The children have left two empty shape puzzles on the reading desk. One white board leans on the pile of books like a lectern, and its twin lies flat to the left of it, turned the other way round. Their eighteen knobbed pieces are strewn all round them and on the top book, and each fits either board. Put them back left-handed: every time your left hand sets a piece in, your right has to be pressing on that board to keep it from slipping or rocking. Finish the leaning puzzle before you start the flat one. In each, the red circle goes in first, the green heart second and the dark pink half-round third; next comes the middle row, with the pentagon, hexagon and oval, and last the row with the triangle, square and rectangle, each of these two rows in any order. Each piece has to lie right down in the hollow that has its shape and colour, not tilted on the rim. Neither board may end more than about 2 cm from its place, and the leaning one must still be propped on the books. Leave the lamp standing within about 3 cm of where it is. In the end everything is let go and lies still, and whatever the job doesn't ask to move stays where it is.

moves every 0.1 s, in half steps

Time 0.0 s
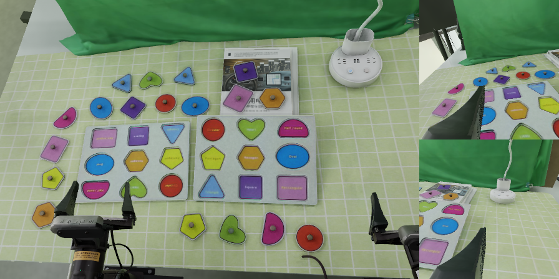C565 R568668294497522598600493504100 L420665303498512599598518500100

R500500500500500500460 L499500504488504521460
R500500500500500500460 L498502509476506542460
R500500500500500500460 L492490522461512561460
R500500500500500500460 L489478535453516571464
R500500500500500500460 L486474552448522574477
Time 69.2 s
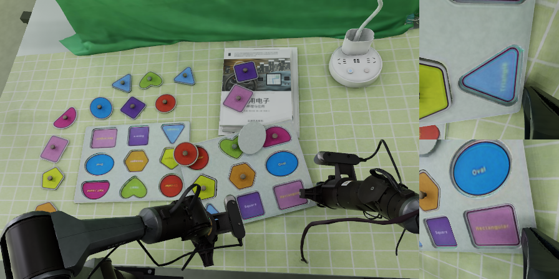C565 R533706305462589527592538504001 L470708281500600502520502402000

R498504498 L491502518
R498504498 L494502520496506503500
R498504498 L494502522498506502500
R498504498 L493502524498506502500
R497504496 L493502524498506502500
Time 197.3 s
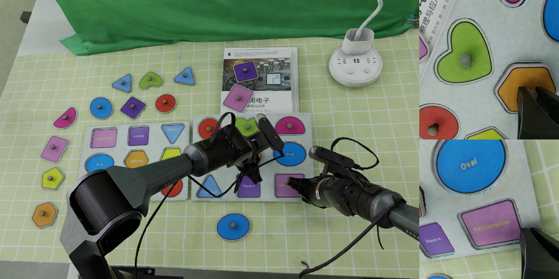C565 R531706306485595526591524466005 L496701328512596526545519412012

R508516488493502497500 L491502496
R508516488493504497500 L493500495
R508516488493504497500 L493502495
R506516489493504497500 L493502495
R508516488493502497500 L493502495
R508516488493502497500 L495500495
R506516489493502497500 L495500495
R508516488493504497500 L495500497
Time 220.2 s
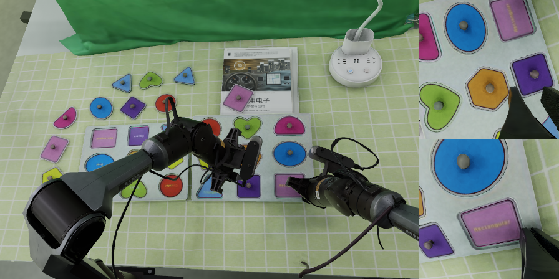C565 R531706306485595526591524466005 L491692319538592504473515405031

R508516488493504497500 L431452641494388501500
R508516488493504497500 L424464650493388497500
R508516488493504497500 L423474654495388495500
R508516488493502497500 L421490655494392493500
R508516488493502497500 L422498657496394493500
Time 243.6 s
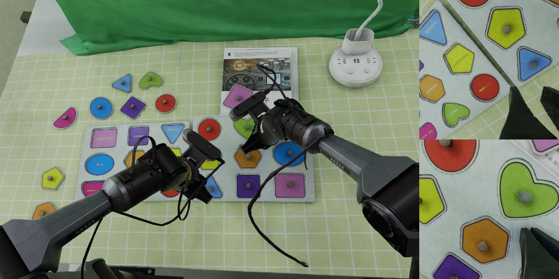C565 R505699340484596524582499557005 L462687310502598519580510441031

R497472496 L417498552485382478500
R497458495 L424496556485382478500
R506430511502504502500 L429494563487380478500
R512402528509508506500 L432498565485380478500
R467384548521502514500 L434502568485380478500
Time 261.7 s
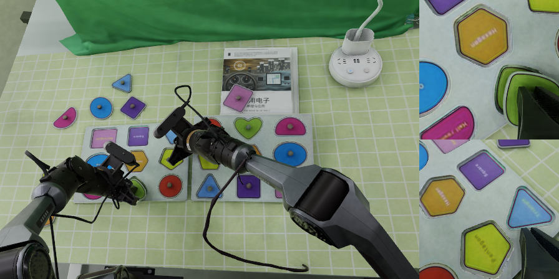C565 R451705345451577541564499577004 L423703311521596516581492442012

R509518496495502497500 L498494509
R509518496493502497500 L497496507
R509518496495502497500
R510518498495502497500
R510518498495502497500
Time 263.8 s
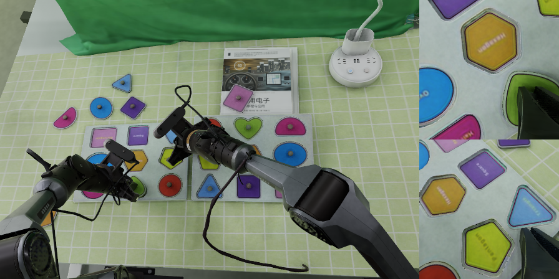C565 R451705345451577541564500577004 L422705314521596518581493442012

R509518496495502497500 L500502502
R510518498495502497500
R510518498495502497500
R510518498495502497500
R510518498495502497500
R510518498495502497500
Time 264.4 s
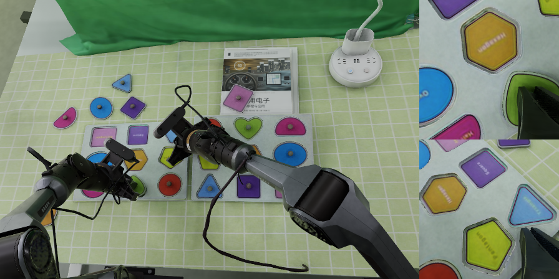C565 R451705345451577541564500577004 L421706314521596518581493442012

R510518498495502495500
R510518498495502497500
R510518498495502497500
R510518498495502497500 L500500500502500500520
R510518498495502497500 L500500500502500500520
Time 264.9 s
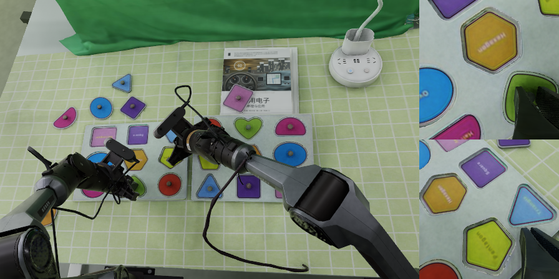C565 R451705345451577541564500577004 L421706315521596518581493442024

R510518498495502497500 L500500500500500500513
R510518498495502497500
R510518498495502497500
R510518498495502497500
R510518498495502497500
R510518498495502497500 L502488500
R510518498495502497500 L502476500
R510518498495502497500 L479466506486472501500
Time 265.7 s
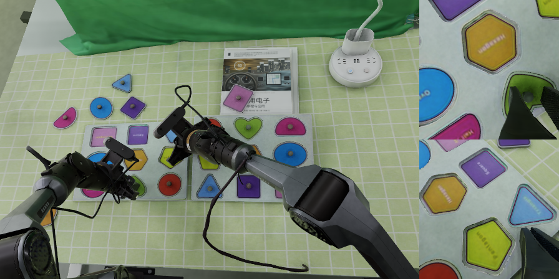C565 R451705345451577541564500577004 L421704315521596518582492444031

R510518498495502495500 L457462511472446502500
R510518498495502497500 L422466547471418506500
R510518498495502497500 L395478576473404509500
R510518498495502497500 L379488598480400512500
R510518498495502497500 L374492603484400513500
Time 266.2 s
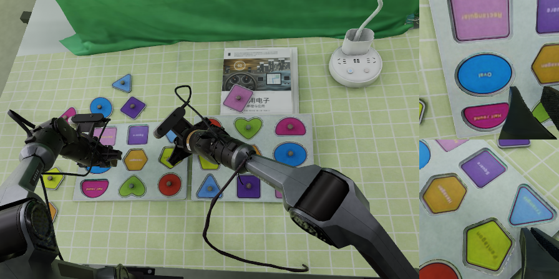C565 R451705345451577541564500577004 L404698330508599511600492497031

R510518498495502495500 L374496603491404514500
R510518498495502495500 L374500601493406516500
R510518498495502497500 L372502602499408516500
R510518498495502497500 L370504602504410518500
R510518498495502497500 L375506607514424518500
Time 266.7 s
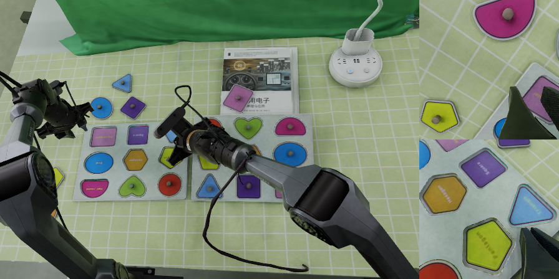C565 R451705345451577541564500577004 L382699352493599510585501552031

R510518498495502497500 L382506614522438518500
R510518498495502497500 L411516583519462512500
R510518498495502497500 L435522554512478510500
R510518498495502497500 L460516522507490505500
R510518498495502497500 L475504509505496503500
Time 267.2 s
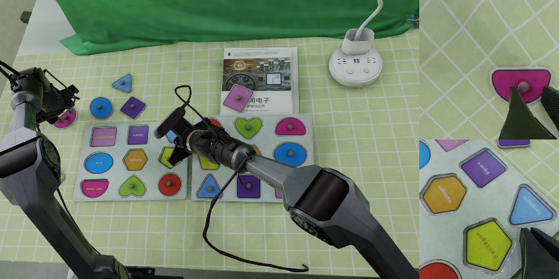C565 R451705345451577541564500577004 L366704367483597515568501573031

R510518498495502497500 L484496503
R510518498495502497500 L487492505
R510518498495502497500 L489492504
R510518498495502495500 L489492504
R510518498495502497500 L491494504
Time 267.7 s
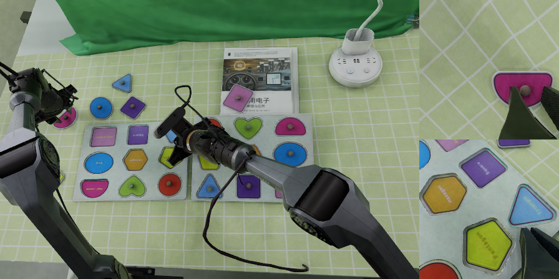C565 R451705345451577541564500577004 L365704367482597516568500574031

R510518498495502497500 L494496501
R510518498495502497500 L496498501
R510518498495502497500
R510518498495502497500
R510518498495502497500
R510518498495502497500 L503516493498500500495
R510518498495502497500 L504532489498500498495
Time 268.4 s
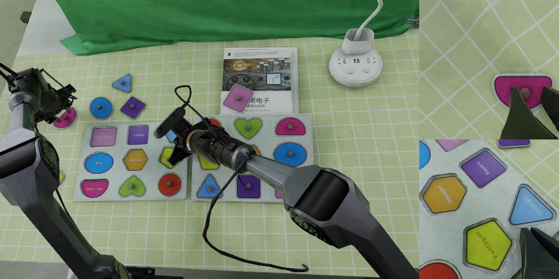C565 R451705345451577541564500577004 L365704368481597517568500574029

R510518498495502497500 L506536489498500498493
R510518498495502497500 L504534491498500498493
R510518498495502497500 L503524493498498498493
R510518498495502497500 L503516493498498498493
R510518498495502497500 L503512493498498498493
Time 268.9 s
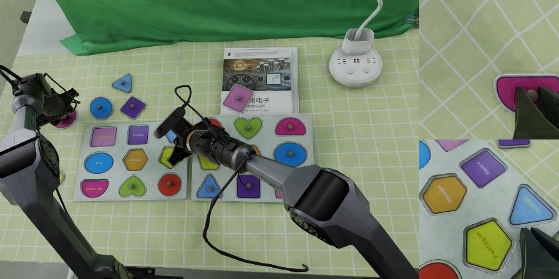C565 R451705345451577541564500577004 L365707367481597517568500573017

R510518498495502497500 L503512493498498498493
R510518498495502495500 L503510493498498498494
R510518498495502497500 L503510493496498499495
R510518498495502497500 L502498498498500498495
R510518498495502497500 L500484502500500500495
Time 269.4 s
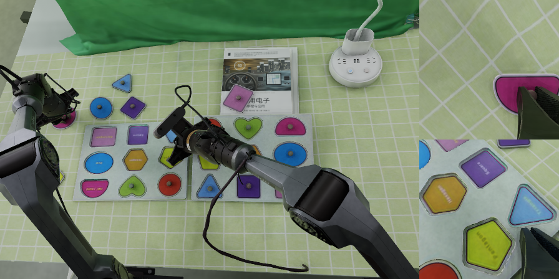C565 R451705345451577541564500577004 L365708367481597517567500574012

R510518498495502497500 L500470502500500500506
R510518498495502497500 L500456502
R510518498495502497500 L516446497504526497500
R510518498495502497500 L531438494507550494500
R510518498495502497500 L549448457509572494500
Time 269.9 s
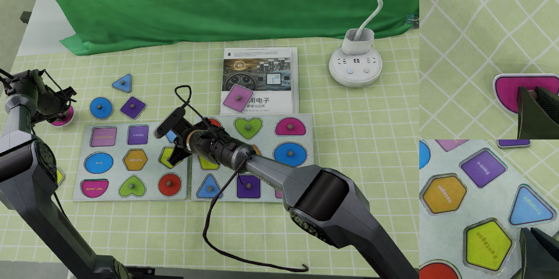C565 R451705345451577541564500577004 L367701365486597520577499563012

R510518498495502497500 L562462422511580494500
R510518498495502495500 L569478390514578499500
R510518498495502497500 L573484379517574503500
R510518498495502497500 L576490372518566509500
R510518498495502497500 L576496370521560512500
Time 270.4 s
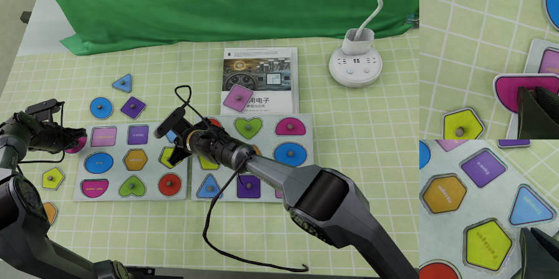C565 R451705345451577541564500577004 L382699339500596530598495517012

R510518498495502497500 L570502373519546514500
R510518498495502497500 L567508378519534514500
R510518498495502497500 L555518401512518510500
R510518498495502497500 L546526423507506503500
R510518498495502497500 L525518460
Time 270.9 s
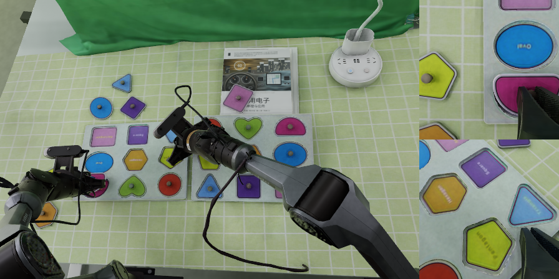C565 R451705345451577541564500577004 L395703316501593536600499498012

R510518498495502497500 L509504486
R510518498495502497500 L500494502
R510518498495502497500 L499492506
R510518498495502497500 L501494506
R510518498495502497500 L501494506
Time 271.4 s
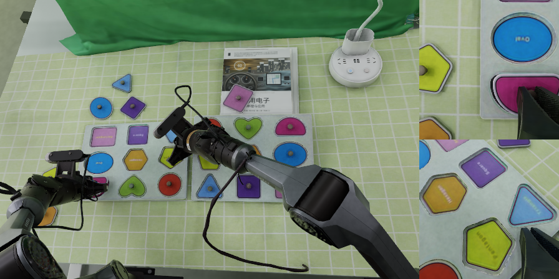C565 R451705345451577541564500577004 L395703314501593537600499499012

R510518498495502497500 L501496504
R510518498495502497500 L501496504
R510518498495502497500
R510518498495502497500
R510518498495502497500
R510518498495502497500 L498510502
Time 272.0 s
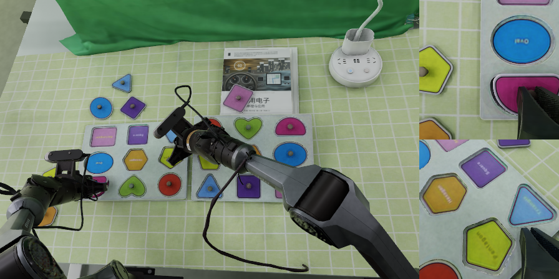C565 R451705345451577541564500577004 L395703315501593538600499499012

R510518498495502497500 L498516502
R510518498495502497500 L498522502
R510518498495502497500 L500526500496502499500
R510518498495502497500 L502522498
R510518498495502497500 L501516496
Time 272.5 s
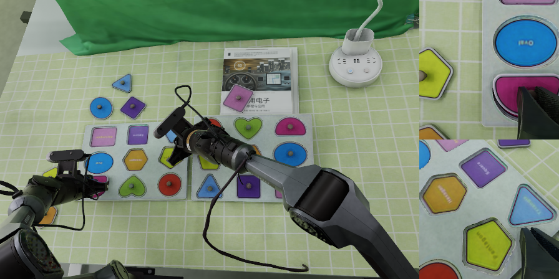C565 R451705345451577541564500577004 L395705316501592538600500498012

R510518498495502497500 L501510496
R510518498495502495500 L503508495
R510518498495502497500 L503506493
R510518498495502497500 L503506493
R510518498495502497500 L502506489
R510518498495502497500 L501504485
R510518498495502497500 L501504484
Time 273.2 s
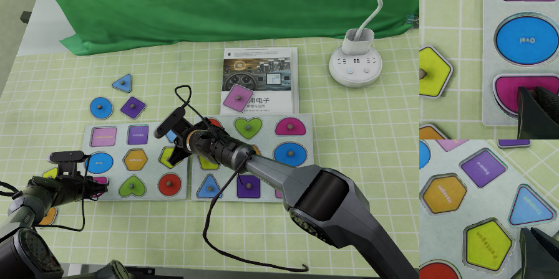C565 R451705345451577541564500577004 L394706315500593538600500498012

R510518498495502497500 L503504485
R510518498495502497500 L504502489
R510518498495502497500 L504500491
R510518498495502497500 L505500493
R510518498495502495500 L505502493
R510518498495502497500 L503502495
R510518498495502497500 L503502495
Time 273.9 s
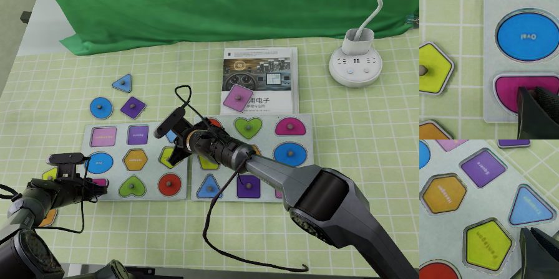C565 R451705345451577541564500577004 L394706314500593538600501498012

R510518498495502497500 L503502495
R510518498495502497500 L503502495
R510518498495502497500 L503500495
R510518498495502497500
R510518498495502497500
R510518498495502495500
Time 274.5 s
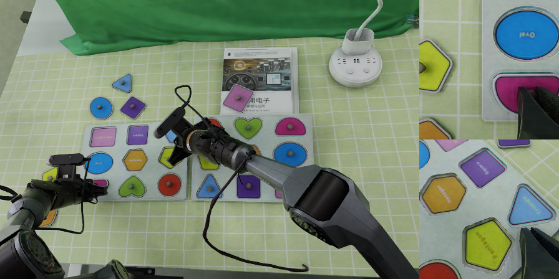C565 R451705345451577541564500577004 L395706313501593537600500498012

R510518498495502497500
R510518498495502497500 L500500500502500502520
R510518498495502497500 L500500500502500502520
R510518498495502497500 L498500502502500502512
R510518498495502497500 L497498505
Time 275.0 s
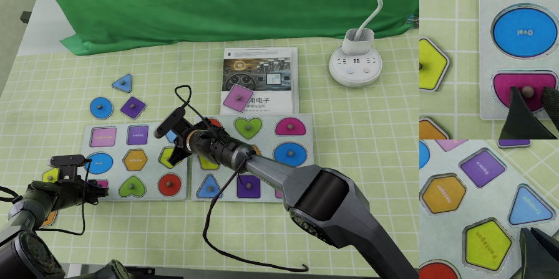C565 R451705345451577541564500577004 L395706313501593537600499498031

R510518498495502497500 L497498505
R510518498495502497500 L496498503
R510518498495502497500 L496498503
R510518498495502497500 L496488503
R510518498495502495500 L498476502
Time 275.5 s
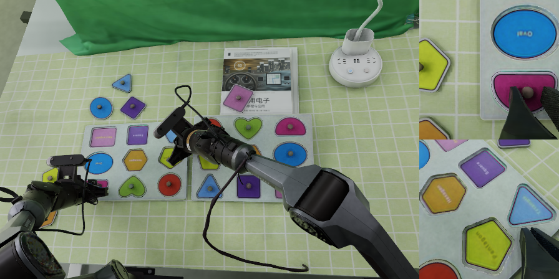C565 R451705345451577541564500577004 L395705313501592538600500498031

R510518498495502497500 L496462489492480491500
R510518498495502497500 L494454473484460481500
R510518498495502497500 L474458464481434475500
R510518498495502497500 L454462462479416476500
R506504501495502497500 L438472464479406478500
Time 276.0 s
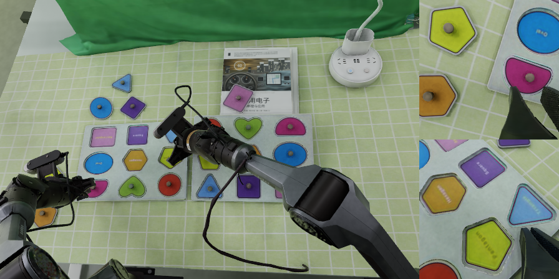C565 R451705345451577541564500577004 L390697309500596530593489535031

R501490504495502497500 L429478463478402480500
R501474504495502497500 L428490459476402480500
R499460506 L428498457474402481500
R505448485491516498500 L428506457472404483500
R509438463485532497500 L426510458470406484500
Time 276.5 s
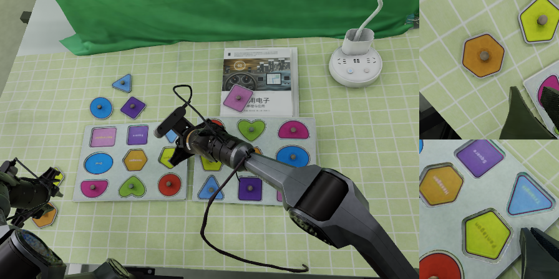C565 R454706342459584536568501574004 L375695302497599513547490587031

R502440418485536497500 L420524469475422489500
R490440380491532496500 L414534481480438494500
R467452360498518500500 L441546481485462495500
R452456357503508505500 L469552480486480493500
R455466391506496509500 L489538484491492496500
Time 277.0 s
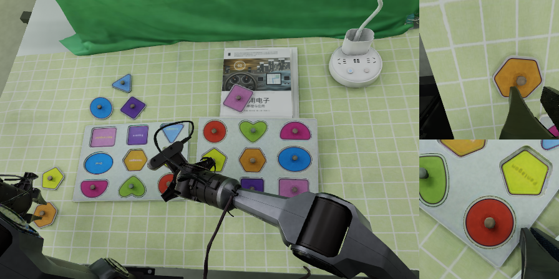C565 R456707316477591533580498561004 L364702298501600501515499599031

R464478424506492509500 L492520491496496499500
R470472465507492513500 L495508495
R471470488505494515500 L497506495
R473468495503496514500 L497506495
R473468495503496514500 L497506495
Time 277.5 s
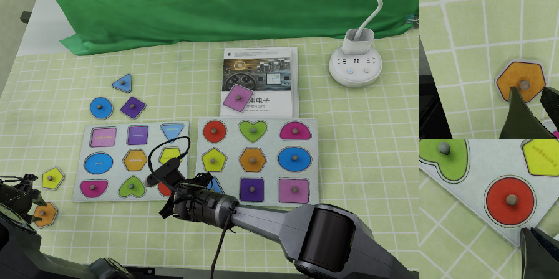C565 R455707310477591534578497562004 L363703297501600501513499599031

R473470495502496512500 L499506496
R473470495503498514500 L499504496
R473470497502498512500
R475472499502498512500
R482474504504498509500
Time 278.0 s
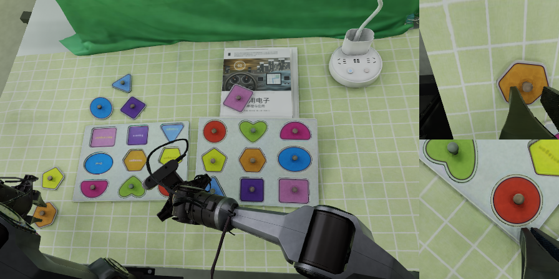C565 R454706308475591534577498563004 L363704297501600500513500599031

R485476507504500507500
R489482506
R495490505
hold
hold
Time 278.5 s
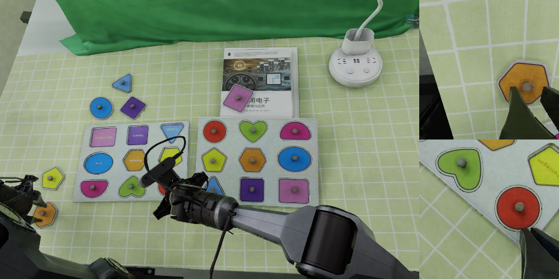C565 R452704309472589535577500563004 L363704297501600500513500599031

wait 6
R502506502 L504514497498500498495
R500510502 L507528496498500498495
R500512502 L507530496498500498493
R500516502 L504526499500500500493
R500518500 L500514502500500500493
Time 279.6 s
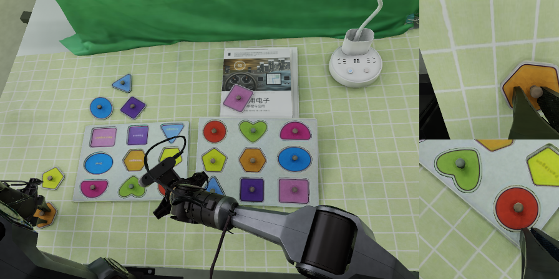C565 R452704309472589535578500563004 L364708296502600499513501599021

R498518500 L500508502500500500493
R498520498 L502506502500500498493
R500522498 L504506501500500498493
R500522498 L504506499500500498494
R502524498 L506506499500500498495
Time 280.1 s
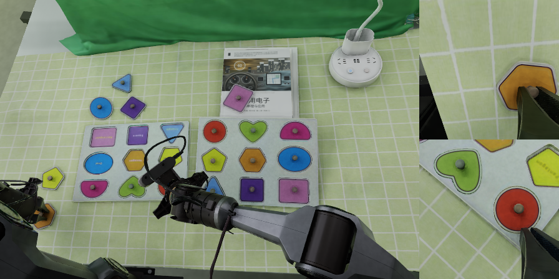C565 R452704309471589536578500563004 L363708296501600500513500599012

R505528495 L500496502500500498495
R507532494 L497486505500500500495
R509532494 L508468511500512502495
R509530494 L518450517500524502506
R507526494 L552442543504552507500
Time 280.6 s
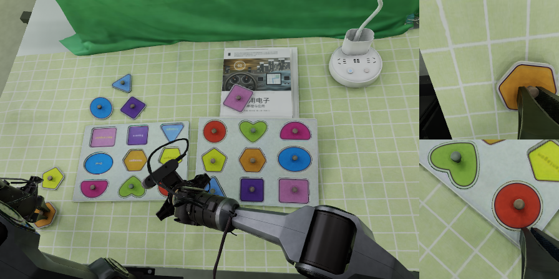C565 R453707309472589535578500563004 L366705298501600499519501598012

R504520497 L581442567509574513500
R502516498 L611456584511590512500
R502516498 L627468584508596509500
R502516498 L634478585508598509500
R502516498 L634480585510596508500
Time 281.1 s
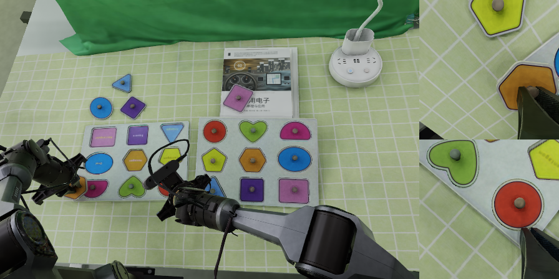C565 R453707309471589535578500563004 L389699314498600504573499569012

R502514498 L632486585509592506500
R504512497 L632488587511590506500
R504512497 L627496593513578505500
R504512497 L622500598517568505500
R504512497 L590512571513548502500
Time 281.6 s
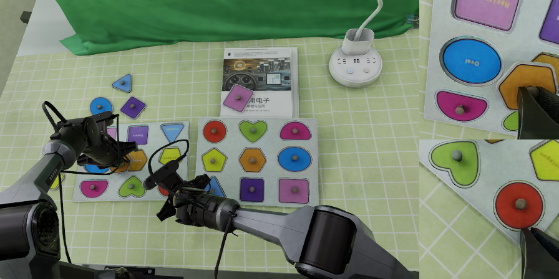C565 R453707309471589536577500563004 L415701329499599510598499519012

R504510497 L564520544506532501500
R504510497 L533514524504516501500
R504510497 L518500517504508501500
R504510497 L508490517506504501500
R504510499 L505488513506504501500
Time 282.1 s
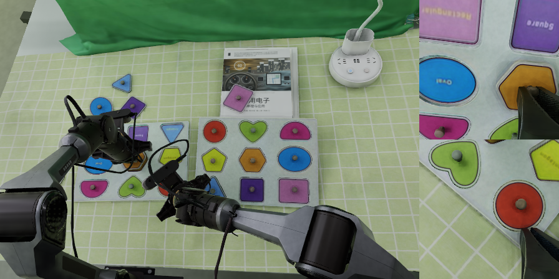C565 R453707309471589536577500564004 L421705332500600510599499510012

R504510499 L505488513506502501500
R504510497 L505488513
R504510497 L504488511
R504510497 L502490510
R504510497 L501494506
R504510497 L501494504
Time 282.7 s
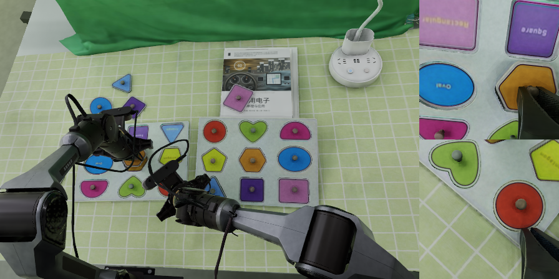C565 R453707309471589536577500564004 L421704333500599512600499509012

R504510499 L500496502
R504510499
R504510497
R504510497
R504510497
R504510499 L499506494
R504510499 L500512490
R504510497 L500520488
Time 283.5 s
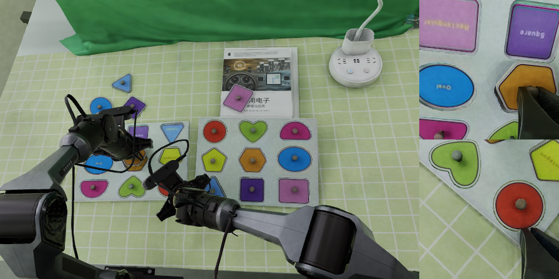C565 R453707309471589536577500564004 L421704334500599514600499509012

R504510497 L499524486
R504510497 L499524486496500501500
R504510497 L500520488
R504510497 L500516488494500499500
R504510499 L500516488494500499500
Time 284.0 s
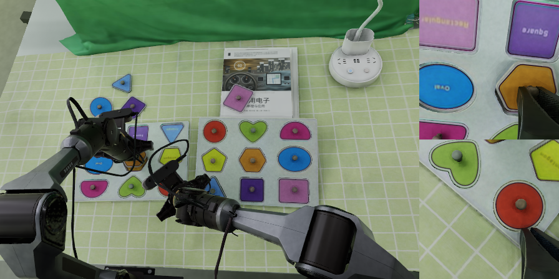C565 R453707309471589536577500564004 L421705333500599514600499509012

R504510499 L500514488494500499500
R504508497 L500514488494500501500
R504510497 L500512488
R504510497 L499510486
R504510497 L501506484
R504510497 L501504484
R504510499 L501502485
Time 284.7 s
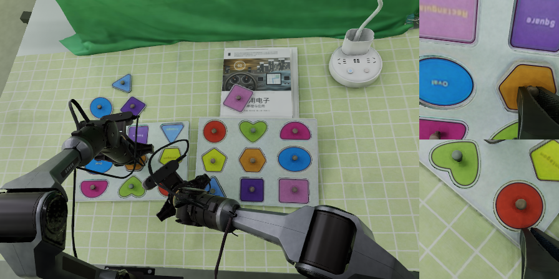C565 R453707309471589536577500564004 L421706331499599512600499509012

R504510499 L500500490
R504510499 L500500492
R504510497 L501500494
R504510497 L501500494
R504510497 L501500494
R504510497 L499500494
